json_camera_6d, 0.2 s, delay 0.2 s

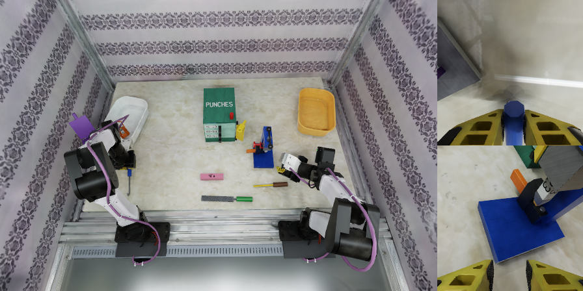R 249 75 968, -65 -17 74, 37 -92 11, 26. L -380 92 1026, 2 52 86, 99 -12 4, 15. Camera 957, -2 -49 -87
{"right": {"position": [0.249, 0.075, 0.968], "rotation": [-0.663, -0.343, -0.665, 0.367, -0.924, 0.111], "gripper": 0.026}, "left": {"position": [-0.380, 0.092, 1.026], "rotation": [-0.123, -0.847, 0.517, 0.992, -0.118, 0.044], "gripper": 0.015}}

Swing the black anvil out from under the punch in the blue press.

{"right": {"position": [0.246, 0.040, 0.961], "rotation": [-0.432, -0.523, -0.735, 0.260, -0.853, 0.453], "gripper": 0.027}, "left": {"position": [-0.371, 0.111, 1.025], "rotation": [-0.112, -0.820, 0.561, 0.993, -0.120, 0.023], "gripper": 0.000}}
